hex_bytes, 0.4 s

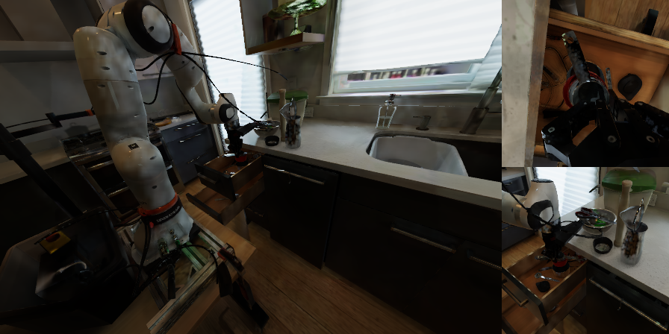R -137 417 871, -1 100 -1, -47 -1 -88, 8. Camera 384, -7 50 86, 99 13 0

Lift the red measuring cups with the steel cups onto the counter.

8007FC7FA800800800FEB
